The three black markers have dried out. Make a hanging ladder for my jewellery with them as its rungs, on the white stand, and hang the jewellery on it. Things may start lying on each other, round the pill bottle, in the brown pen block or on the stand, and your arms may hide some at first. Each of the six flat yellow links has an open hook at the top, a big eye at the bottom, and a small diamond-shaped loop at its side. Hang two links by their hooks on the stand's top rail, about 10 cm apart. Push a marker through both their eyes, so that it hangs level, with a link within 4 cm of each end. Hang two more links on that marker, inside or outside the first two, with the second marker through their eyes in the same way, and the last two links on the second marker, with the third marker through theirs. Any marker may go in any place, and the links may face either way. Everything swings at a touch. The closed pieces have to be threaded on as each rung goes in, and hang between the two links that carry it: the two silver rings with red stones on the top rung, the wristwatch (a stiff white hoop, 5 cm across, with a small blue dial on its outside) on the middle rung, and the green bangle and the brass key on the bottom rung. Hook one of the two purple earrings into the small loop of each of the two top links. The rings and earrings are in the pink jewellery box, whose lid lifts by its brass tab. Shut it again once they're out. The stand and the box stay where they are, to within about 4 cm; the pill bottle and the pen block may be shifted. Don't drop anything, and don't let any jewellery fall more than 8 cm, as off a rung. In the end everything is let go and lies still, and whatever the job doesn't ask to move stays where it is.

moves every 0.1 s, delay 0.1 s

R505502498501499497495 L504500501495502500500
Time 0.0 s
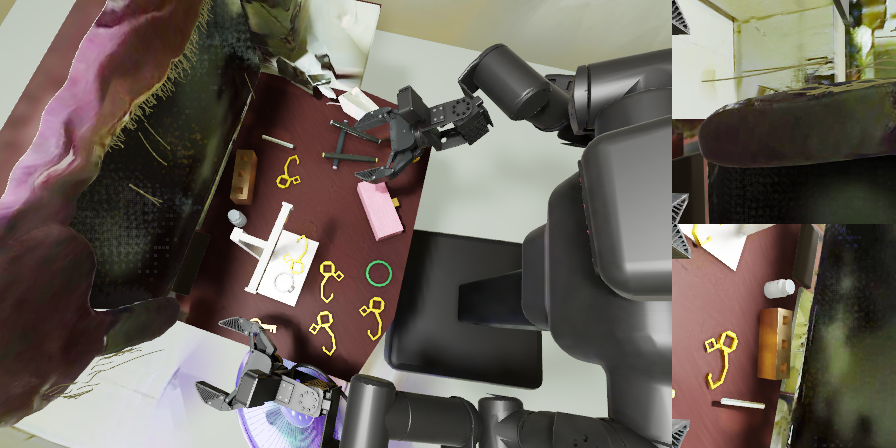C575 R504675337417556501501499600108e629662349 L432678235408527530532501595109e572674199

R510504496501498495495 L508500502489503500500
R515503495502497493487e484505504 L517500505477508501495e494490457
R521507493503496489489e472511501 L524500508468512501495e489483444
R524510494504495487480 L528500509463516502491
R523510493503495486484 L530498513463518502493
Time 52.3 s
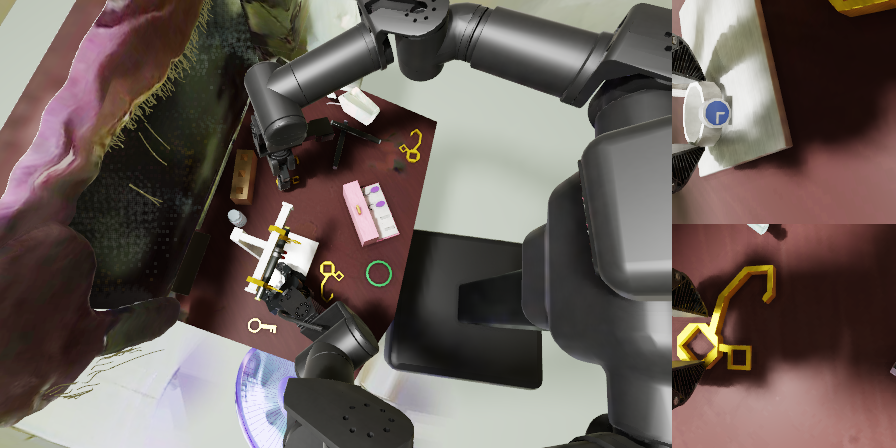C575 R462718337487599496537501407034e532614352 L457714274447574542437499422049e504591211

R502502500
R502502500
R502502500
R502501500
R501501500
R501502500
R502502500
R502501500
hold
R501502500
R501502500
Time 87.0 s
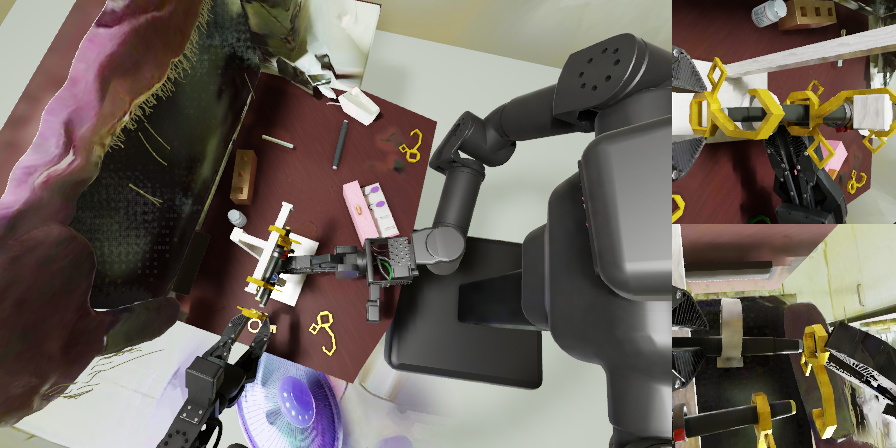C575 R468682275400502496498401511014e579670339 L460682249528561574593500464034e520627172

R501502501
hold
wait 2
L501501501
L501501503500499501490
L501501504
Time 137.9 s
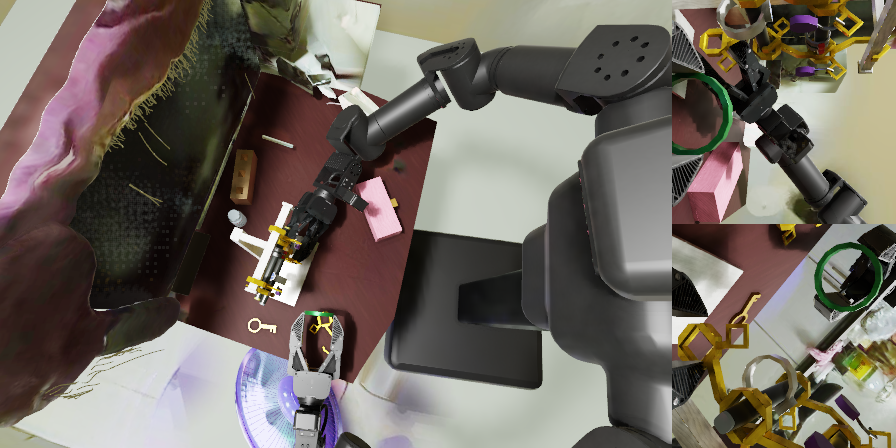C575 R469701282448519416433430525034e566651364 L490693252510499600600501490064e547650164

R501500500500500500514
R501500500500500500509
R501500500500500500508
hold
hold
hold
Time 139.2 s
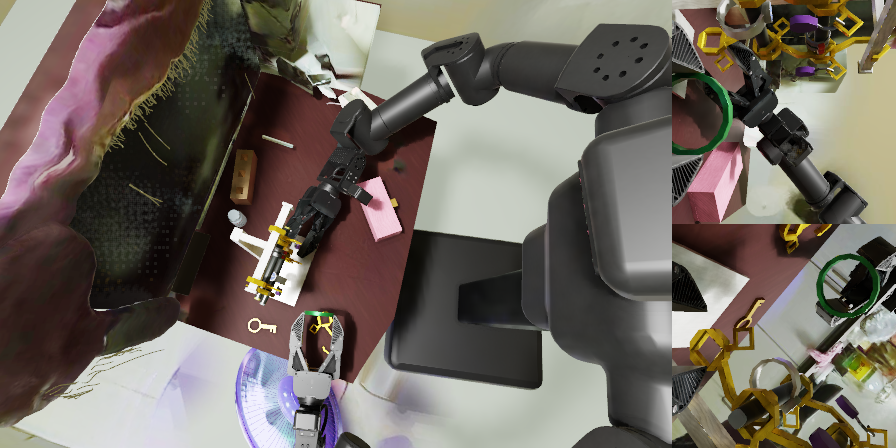C575 R472701287449519416433430525042e569650367 L490693252510499600600501490064e547650164

R511499522
R507499515
R503498507
R500498503
R499498501
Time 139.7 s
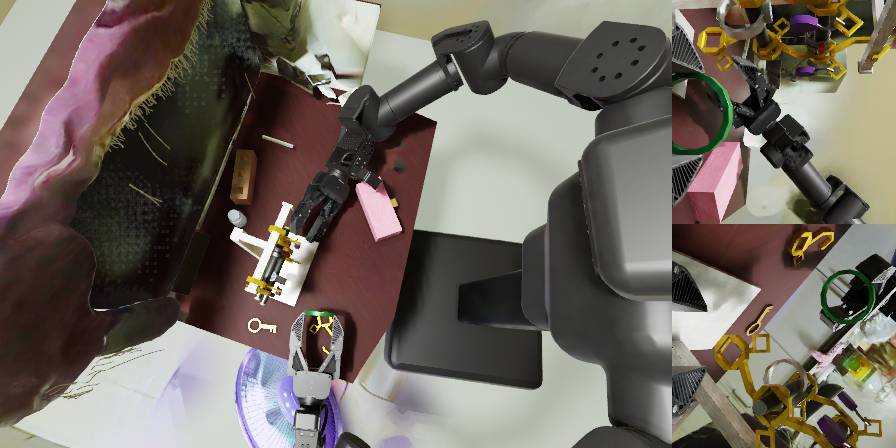C575 R476701295449519416433430525042e573648372 L490693252510499600600501490064e547650164

R499498501
R499498501
R499499500
R498499500
R498499500
R498499501
R498499501
R499499500
R499498500
R499498500
R499499500
R498499501
R498499501
R501497509502501497500
R505495517504501494500
R513492536508501487500
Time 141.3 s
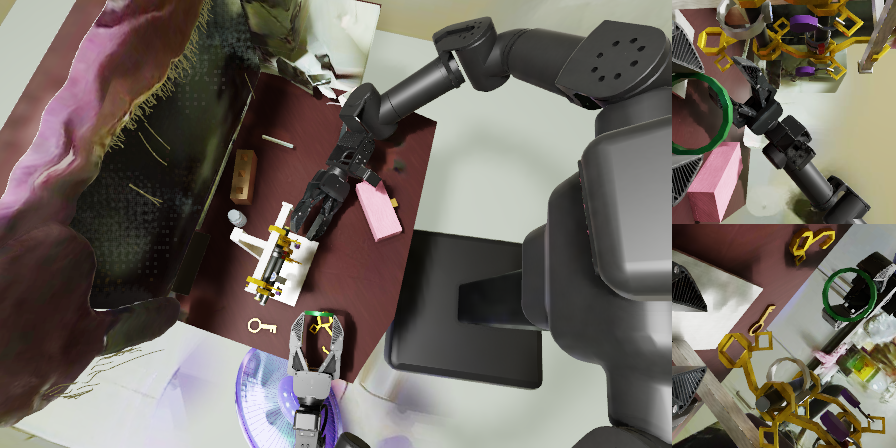C575 R477701297449522417431432525042e575645374 L490693252510499600600501490064e547650164

R519490549511501481500
R522488559514502479500
R522488560515502479500
R522491561515503479495
R520494562515505480495
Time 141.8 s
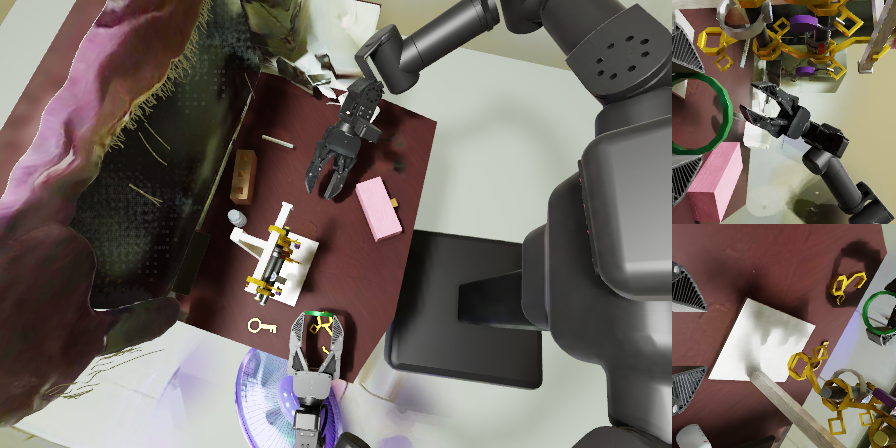C575 R487699324461557428411457515042e586626390 L490693252510499600600501490064e547650164

R519498560515506481495
R518500559515506481500
R517503554514506483500
R514504552514506485500
R513507545512505486500
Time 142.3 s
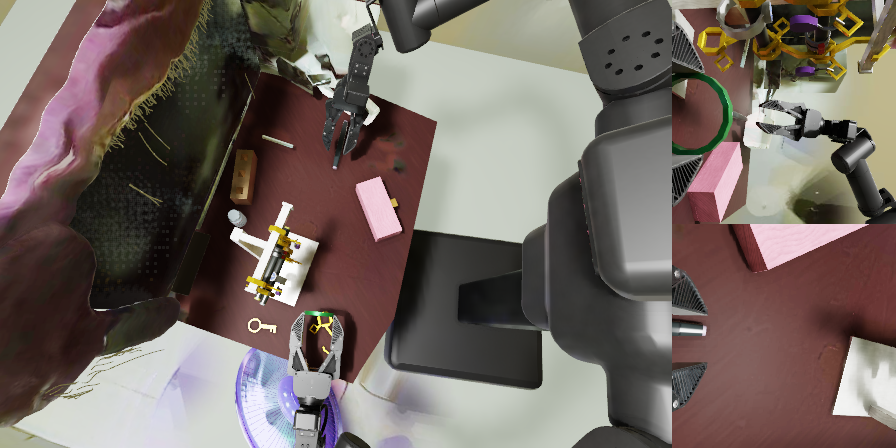C575 R500702356482587453402490518037e592612395 L490693252510499600600501490064e547650164

R510506539511505488500
R506504527508504493500
R503501515504502496500
R502501507502501498500e500505499
R499500503e501505499
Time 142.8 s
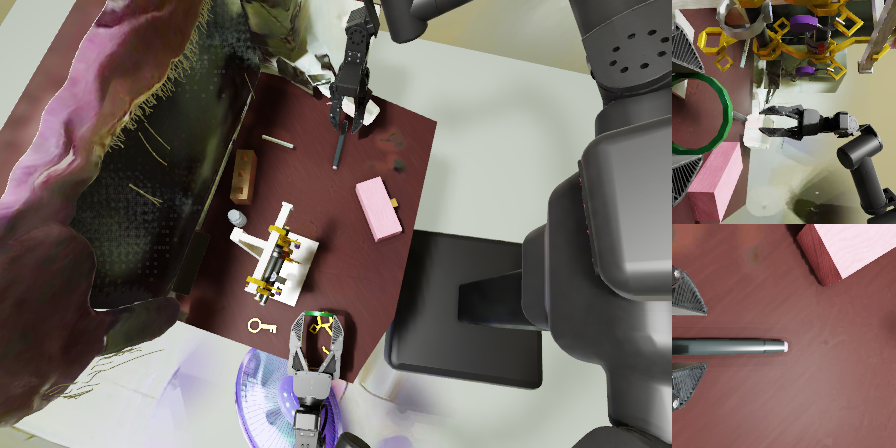C575 R504704369491593465403499523037e591612395 L490693252510499600600501490064e547650164

hold
hold
R499499499
R499499499
hold
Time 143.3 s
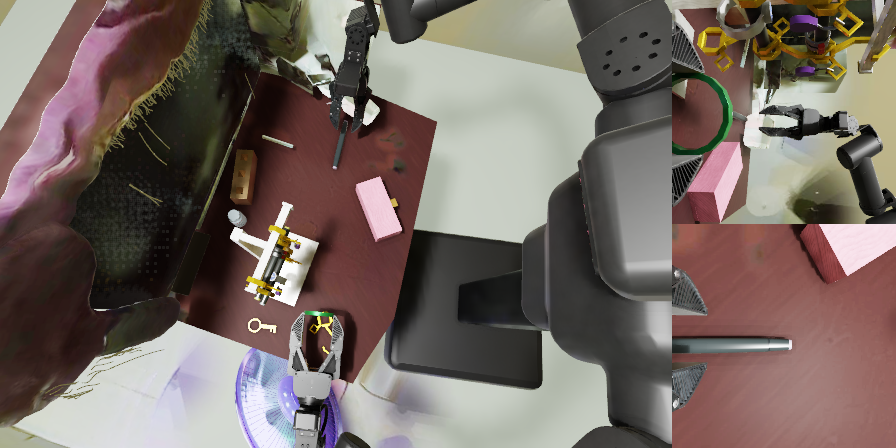C575 R504704369491593465403499523037e592613395 L490693252510499600600501490064e547650164

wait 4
R500503499
R499506499
R499514497
R500521497500499499500
R501524496
R501522496
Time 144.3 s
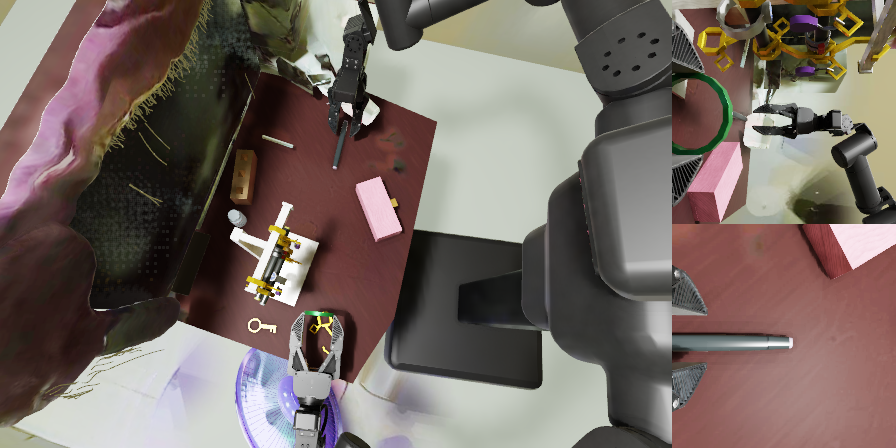C575 R503710368492593465402499522037e590616394 L490693252510499600600501490064e547650164

R501518496
R501515497
R501511499
R501508499
R501504500500500500463
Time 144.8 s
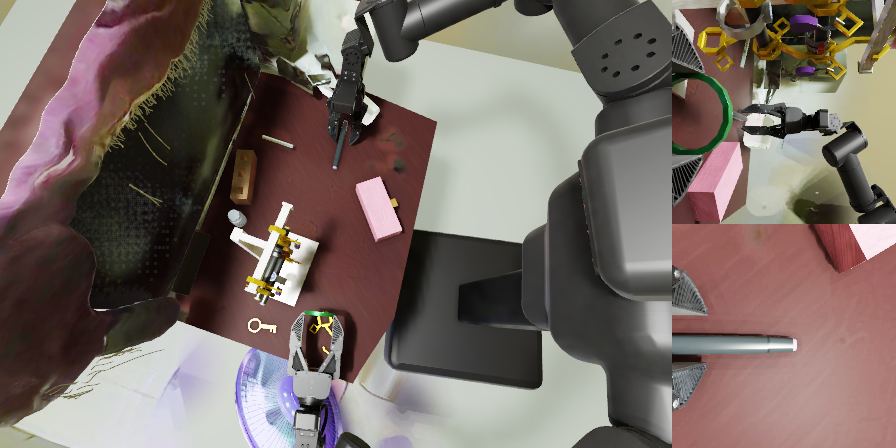C575 R502717367492593465402500522037e588619393 L490693252510499600600501490064e547650164

R501502500500500500463
R501502500500500500473
R501502501500500500487
R501502501500500500487
R501501500500500500487
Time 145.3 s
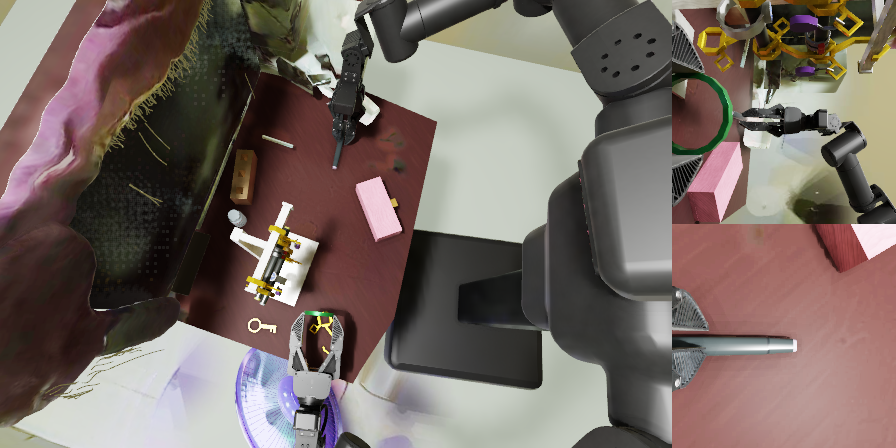C575 R502717367492593465402500522014e588619393 L490693252510499600600501490064e547650164

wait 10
R501497500
R501493500
R499482496500500502490
R496473491500500504490
R492468476501499510490
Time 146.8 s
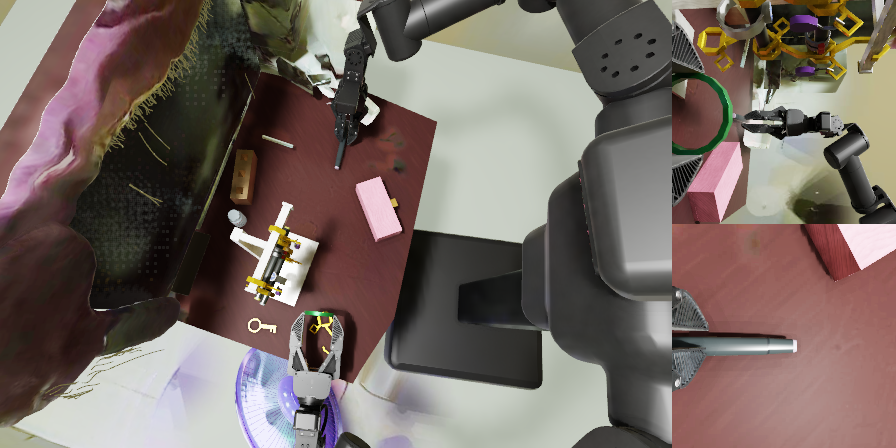C575 R504714365492593464402500522014e590617393 L490693252510499600600501490064e547650164

R490469462501498515490
R493471449501496517490
R494473445502496518490
R494474441502496519490
R494476439502496520490
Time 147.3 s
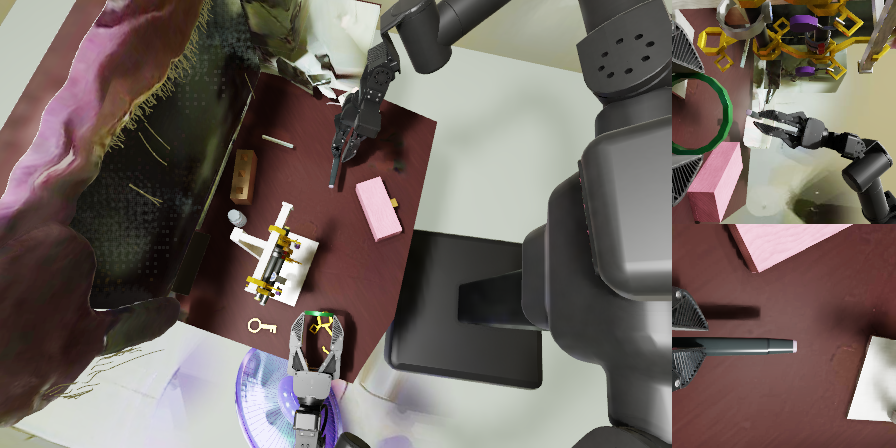C575 R499700344467588467406472519014e595611395 L490693252510499600600501490064e547650164

R495480438502496520490
R496483435502496520490
R496487434502497520490
R496490432502497519490
R498494431502497518490e479563472
